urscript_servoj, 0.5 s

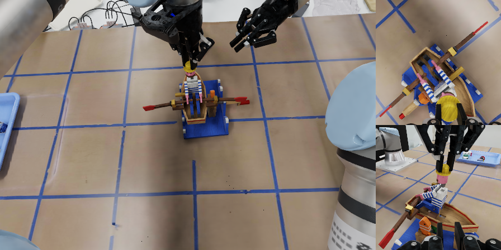R joints 83 -37 39 -40 -44 -152, 682 -136 222, -46 78 -43, 86 50 0, 19. L joints -110 -123 -58 -94 86 -162, 607 -5 247, -12 -3 -99, 61 79 -10, 23. Camera 226 -16 698, 41 4 -91, -2 -100 -5
servoj([1.4421, -0.6503, 0.6846, -0.6920, -0.7673, -2.6478]) # right
rq_move(200) # right
servoj([-1.9188, -2.1541, -1.0192, -1.6401, 1.5012, -2.8222]) # left
rq_move(189) # left

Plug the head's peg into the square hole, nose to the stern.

rq_move(199) # right
servoj([-1.9235, -2.1545, -1.0224, -1.6286, 1.5024, -2.8424]) # left
rq_move(255) # left
